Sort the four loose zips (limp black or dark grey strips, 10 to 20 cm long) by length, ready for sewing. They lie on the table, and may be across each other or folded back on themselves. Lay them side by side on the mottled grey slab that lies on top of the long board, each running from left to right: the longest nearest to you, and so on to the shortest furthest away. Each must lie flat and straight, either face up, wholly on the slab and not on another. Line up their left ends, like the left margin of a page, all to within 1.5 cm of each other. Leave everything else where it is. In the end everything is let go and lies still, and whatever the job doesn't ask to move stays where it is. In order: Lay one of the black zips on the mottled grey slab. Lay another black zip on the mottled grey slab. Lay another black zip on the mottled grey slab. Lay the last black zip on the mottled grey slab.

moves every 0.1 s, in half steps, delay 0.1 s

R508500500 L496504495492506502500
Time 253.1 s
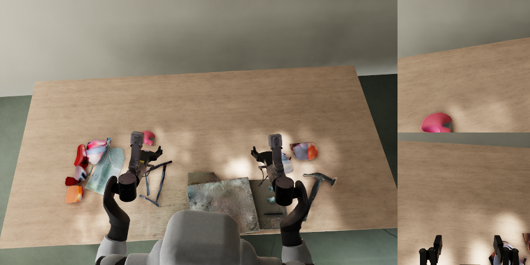C563 R566778373493555583600498509071e583773246 L451781375515556581598499482071e423774252

R516500498 L492508492487514504500
R526500497 L481506491481520505493
R530502496 L476510488477522508493
R532502497 L471508492478522510490e370416547
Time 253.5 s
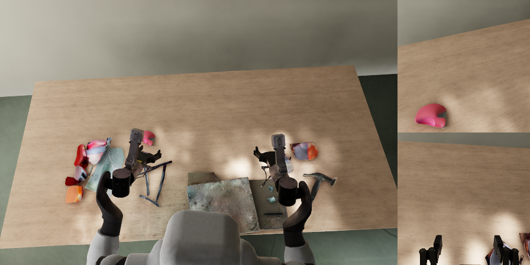C563 R569778372493555583600498510071e585773246 L451783372524566571595497470067e415769256

R532504495e537484490 L468514488475524515494
R532502495e540482489 L464514489476524519492
R536504496 L470514488478526517495
R534502497 L471514487478526517492
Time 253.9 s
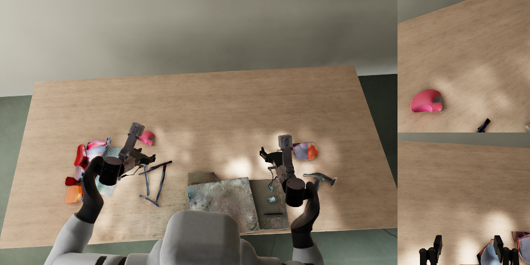C563 R575778372493555583600498510071e591770244 L447785369530579553588498453057e393751266

R534502495 L470512490480524518494
R534502495 L470510490480524518492
R534504495e532480489 L472510489480524518495e477416550
R532504497e534478488 L472508489481524520492
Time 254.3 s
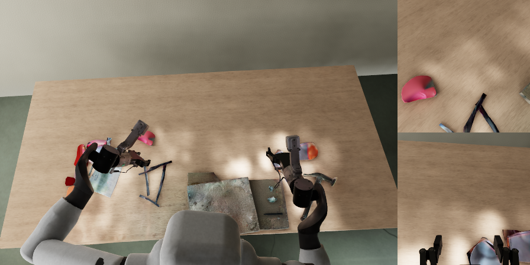C563 R581778371493555583600498510071e595768242 L443789365529589534578498437048e384734275

R536504496 L473506491483526521494
R534502495 L474506491483526521492
R534502495 L476508490483524521495
R532502495 L481508491485524521492
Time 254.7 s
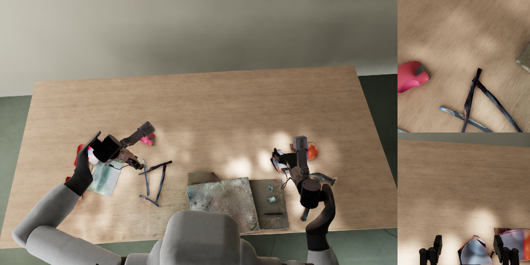C563 R587778370493555583600498510071e600764240 L438792362520597516565499424039e383723284

R528502496 L485506492488522518494
R520502498e523482494 L488504495491516513500
R518502497e523480494 L491504496495512512495
R518504497 L491504496495512512500
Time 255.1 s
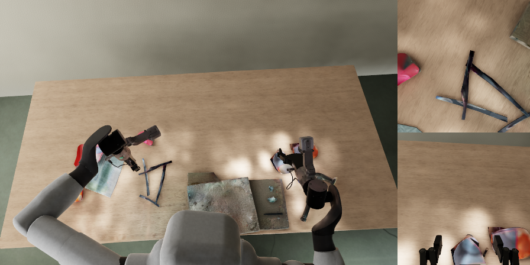C563 R592778370493555583600498510071e603761238 L434793360509599506553500415032e386717291

R518504497 L492506494493512510500e508470523
R514502498 L491504496494510510500e507470519
R514500498 L487502499497508511500
R512500497 L493502498496508509500
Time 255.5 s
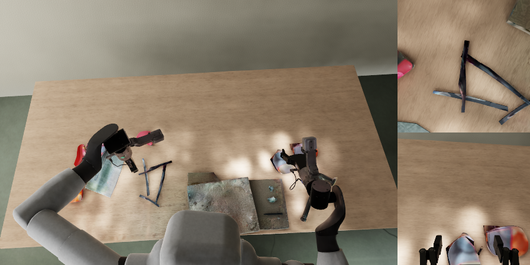C563 R594778369493555583600498509071e605760238 L433794358503600501547500412029e387713294

R508500498 L498502499499506504500
R504502499e510492497
Re510492499
hold
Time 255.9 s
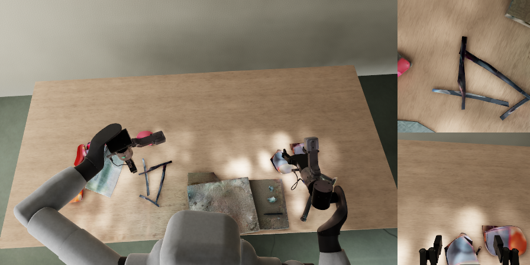C563 R596778369493555583600498509071e606759237 L432795358500600500544500410029e388712296

hold
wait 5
L512518507
L525536514
L535550515498502499500
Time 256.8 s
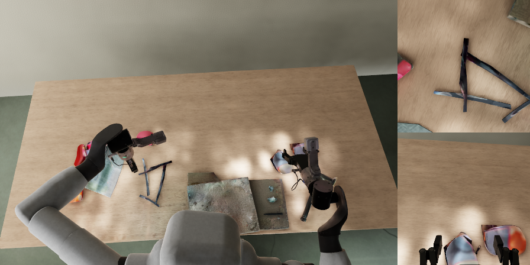C563 R596778369493555583600498509071e607758237 L434797359500600501544501410029e389713297

L538556516
L530544512
L532544512498502501500
L536550519e536520531
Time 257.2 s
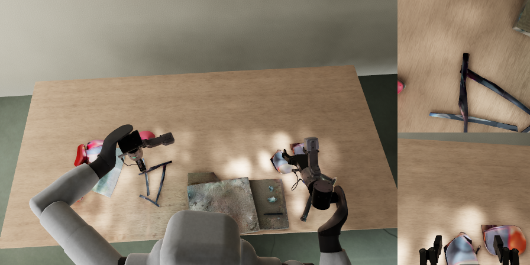C563 R596778369493555583600498509071e607758237 L440806363500600500543500410029e394719302

L532546512498504501500
L522538511
L520536511
L519534507
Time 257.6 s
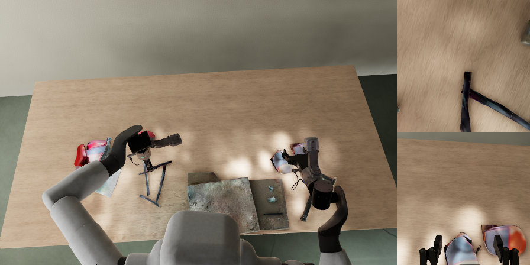C563 R596778369493555583600498509071e607758237 L446815366500600500541500409029e400723307

L516526506
L512516505
L507514504
L505514503
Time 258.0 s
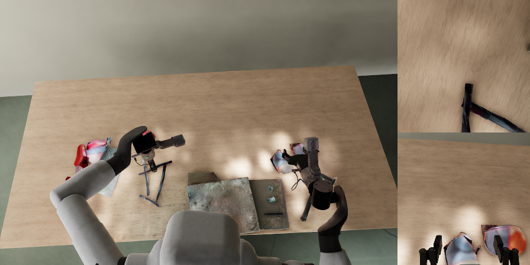C563 R596778369493555583600498509071e607758237 L449819367500600500541500409029e403726309

L506516500
L507516502500502500500
L505514503e507496509
L502512501e504492507
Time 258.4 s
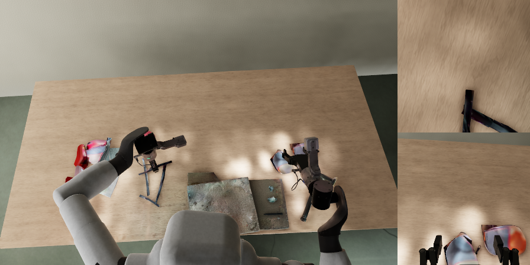C563 R596778369493555583600498509071e607758237 L450822367500600500541500409029e405727310

L498508501
L498504501
hold
hold
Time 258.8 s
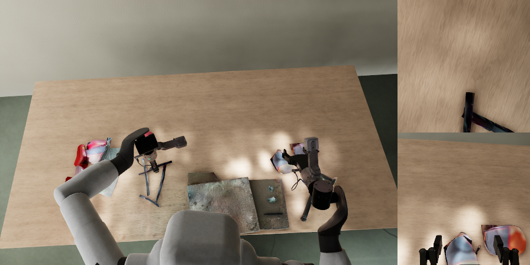C563 R596778369493555583600498509071e607758237 L450823368500600500540500409029e405727311

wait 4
L500504500499500498484
L500504500499500498484
L499504498500500500477
L500504500500500500485
